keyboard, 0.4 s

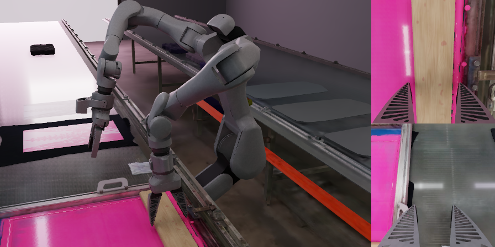R -372 679 1554, -24 97 -8, -33 0 94, 82. L -57 788 1231, 9 100 -3, 94 -7 32, 108. Base. Camera 833, 0 34 94, 100 0 0

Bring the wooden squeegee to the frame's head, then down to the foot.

R> z2 L> d2 f8 s1 z3
